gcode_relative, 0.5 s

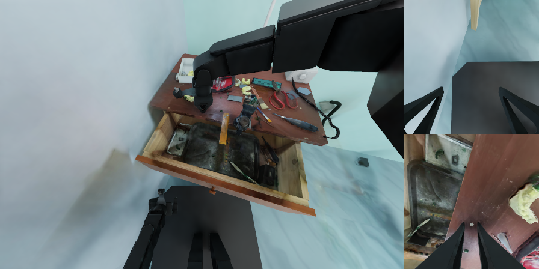R 560 19 12, 0 -1 -100, 100 7 0, 22. L 221 224 -363, 50 0 -86, -1 -100 -1, 99. Base. Camera 219 24 382, 50 0 -87, -1 -100 0

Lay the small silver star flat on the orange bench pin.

T1 G91 G1 X0.1 Y-0.2 Z-2.8 A0.4 B0.2 C0.4 S16.5
